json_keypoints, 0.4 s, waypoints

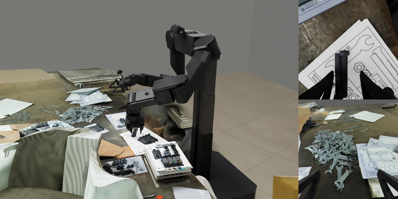R 419 -297 120, 94 1 -33, 0 -100 -3, 99. L 414 211 34, -16 -30 -94, -92 40 3, 45. Camera 889 1755 808, -31 -89 -34, -94 34 0
{"right": {"points": [305.6, -298.7, 159.6, 418.7, -237.8, 121.7, 419.1, -356.6, 118.3]}, "left": {"points": [432.9, 246.3, 147.4, 384.0, 223.7, 35.3, 443.7, 197.6, 33.5]}}

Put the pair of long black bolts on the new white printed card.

{"right": {"points": [305.7, -298.5, 159.2, 418.9, -237.5, 121.5, 419.3, -356.4, 118.3]}, "left": {"points": [439.5, 245.8, 215.0, 392.1, 221.4, 102.5, 453.1, 195.5, 102.0]}}
